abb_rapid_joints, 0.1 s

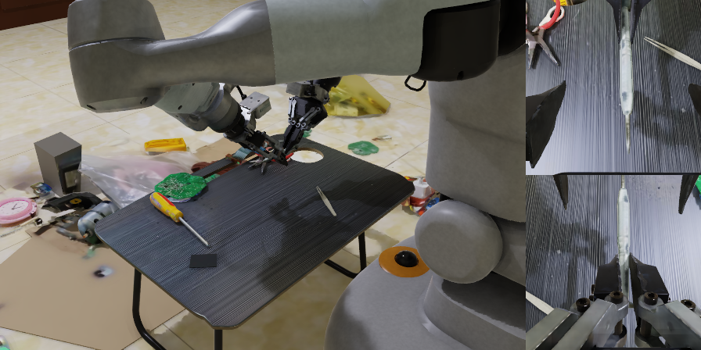R joints -25 52 -10 97 3 -31 -71, 436 -23 110, 0 67 -74, 100 0 0, 8. L joints -23 -41 78 -96 -52 14 37, 436 24 108, 0 -67 -74, -100 1 -1, 91. Camera -274 767 658, 61 -62 -50, -71 -70 0
T_ROB_R: MoveAbsJ [-25.4,51.8,-10.4,96.6,3.1,-31.2,-71.0], vmax, fine, tool0;
T_ROB_R: g_MoveTo 7.8;
T_ROB_L: MoveAbsJ [-23.2,-40.8,78.3,-96.1,-51.9,13.6,37.2], vmax, fine, tool0;
T_ROB_L: g_MoveTo 91.2;

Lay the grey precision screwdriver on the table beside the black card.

T_ROB_R: g_MoveTo 0.0;
T_ROB_L: MoveAbsJ [-23.1,-40.6,78.3,-96.0,-51.8,13.7,37.2], vmax, fine, tool0;
T_ROB_L: g_MoveTo 92.2;
